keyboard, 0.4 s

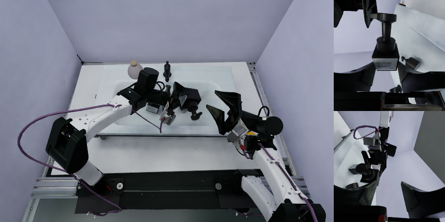R 166 530 355, -95 -17 27, 22 -96 16, 70. L 77 605 425, 95 30 -5, -31 93 -21, 64. Camera 854, 0 86 51, 100 0 0

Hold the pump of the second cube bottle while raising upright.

R> a14 f20 w5 q1 j1 x1 L> f7 w2 k1 q1 x14
